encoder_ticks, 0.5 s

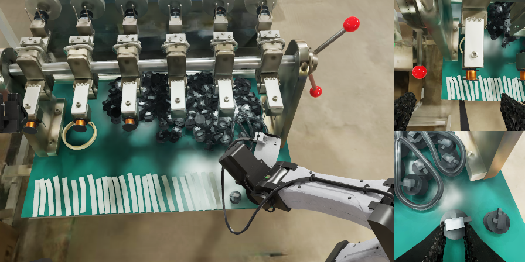R joints 45 86 38 -19 35 53, 274 -175 39, 63 -19 -76, -27 -96 2, 22. L joints 12 78 98 -84 7 10, 277 351 296, 45 -2 -89, 1 -100 2, 94. Camera -76 4 841, 49 -3 -87, -5 -100 1
2559,3022,2475,1831,2444,2647,22,2185,2930,3165,1089,2125,2157,94

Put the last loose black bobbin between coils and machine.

2551,3053,2462,1874,2419,2636,41,2185,2930,3165,1089,2125,2157,94
